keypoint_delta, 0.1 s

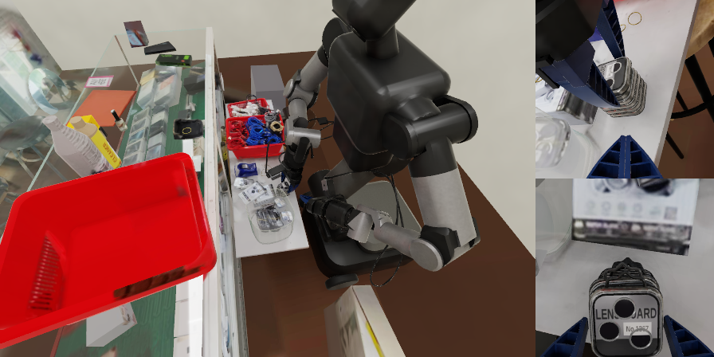R 83 891 605, -16 98 -8, -41 1 91, 55. L 146 874 535, -63 44 64, 77 45 45, 0. Camera 938, 0 81 59, 100 0 0

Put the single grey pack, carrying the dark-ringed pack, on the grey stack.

R499480502501499496497499504 L500500500499500500499500500
